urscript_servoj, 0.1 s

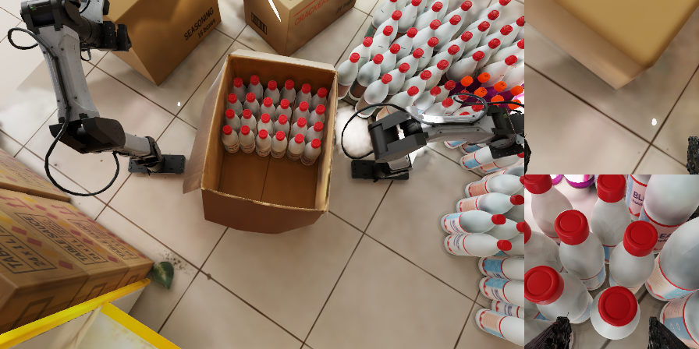R joints -82 57 50 -37 0 -1, 41 -699 195, 9 -70 -71, -99 -14 1, 47. L joints 13 77 98 -85 5 11, 271 452 304, 45 2 -89, 2 -100 -1, 94. Camera -264 9 979, 24 1 -97, 3 -100 0
servoj([-1.4311, 0.9950, 0.8659, -0.6486, 0.0065, -0.0149]) # right
rq_move(127) # right
servoj([0.2283, 1.3464, 1.7172, -1.4807, 0.0900, 0.1890]) # left
rq_move(0) # left

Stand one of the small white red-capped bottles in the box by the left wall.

servoj([-1.4356, 1.0283, 0.8683, -0.6007, 0.0050, -0.0061]) # right
